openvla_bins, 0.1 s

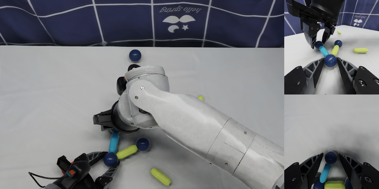R -61 80 861, -31 28 91, 93 -9 34, 47. L -78 159 822, 59 -35 73, 74 59 -32, 34. Camera 815, 0 -48 -88

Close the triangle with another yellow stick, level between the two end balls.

130 125 121 128 128 128 147 128 128 128 128 128 128 63
